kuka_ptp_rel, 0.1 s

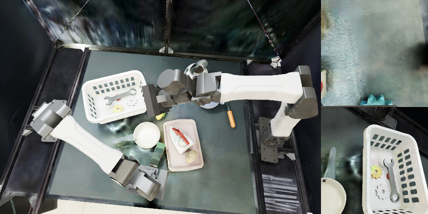R joints 2 108 95 -27 1 -32, 47 36 196, 4 76 -65, 86 30 41, 44. L joints -32 132 104 -48 -5 -17, -216 70 13, -4 -26 -96, -99 17 0, 50. Camera -259 -10 832, 41 2 -91, 9 -100 2

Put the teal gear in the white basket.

R: PTP_REL {A1 1.93, A2 -3.32, A3 -4.26, A4 -0.73, A5 0.44, A6 1.82}
R: GRIP(50.4)
L: PTP_REL {A1 -0.10, A2 -2.26, A3 -0.09, A4 -0.60, A5 -0.10, A6 -0.01}
L: GRIP(9.6)
